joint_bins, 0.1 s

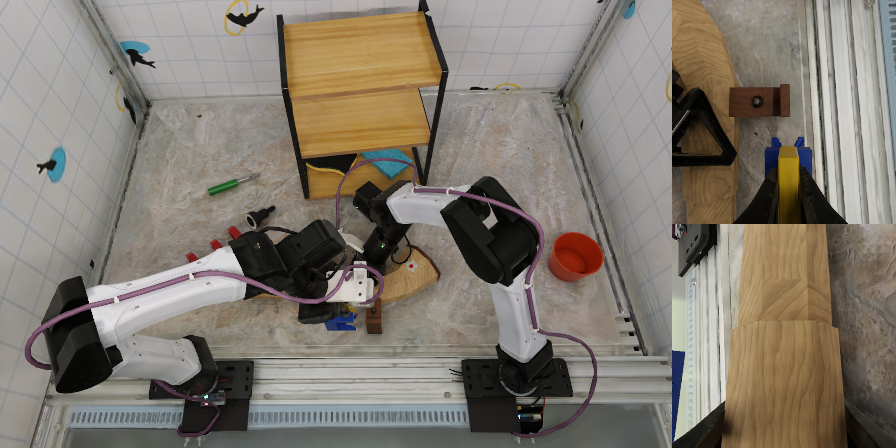R joints 40 120 73 -50 -52 -36, 179 13 37, -55 55 -63, 71 -8 -70, 53. L joints -62 73 56 -47 16 28, 99 23 149, -5 -50 -87, -100 5 3, 11. Camera -179 5 951, 49 3 -87, 0 -100 -4

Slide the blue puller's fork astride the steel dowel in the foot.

128 128 128 128 128 128 109 127 129 124 133 127 127 0
